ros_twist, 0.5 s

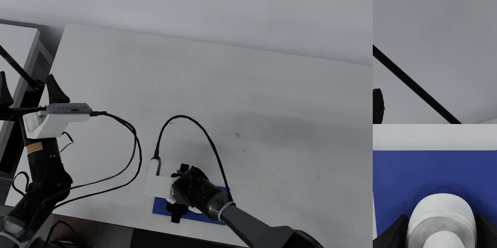R 196 43 21, 0 17 -99, 100 0 0, 48. L 329 362 332, 88 44 16, 41 -58 -70, 88. Camera 85 -2 930, 33 6 -94, 17 -99 0

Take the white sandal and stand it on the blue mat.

right_twist: {linear: {x: 0.000, y: 0.001, z: 0.002}, angular: {x: 0.00, y: 0.00, z: 0.00}}
right_gripper: {position: 0.012}
left_twist: {linear: {x: 0.000, y: 0.000, z: 0.000}, angular: {x: 0.00, y: 0.00, z: 0.00}}
left_gripper: {position: 0.088}
